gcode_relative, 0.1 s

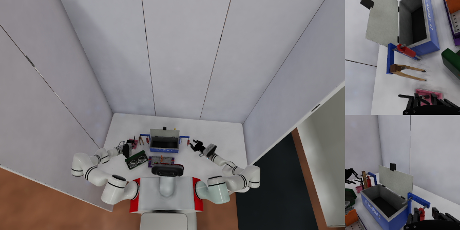R 398 -182 155, 69 64 -34, 68 -74 0, 31. L 418 276 84, 58 -37 -72, -76 5 -64, 28. Camera -186 -14 1447, 54 -1 -84, 0 -100 1

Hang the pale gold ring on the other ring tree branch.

T1 G91 G1 X0.0 Y0.0 Z0.0 A0.0 B0.0 C0.0 S31.6
T2 G91 G1 X-7.0 Y1.8 Z7.2 A0.5 B-0.5 C-0.2 S27.7
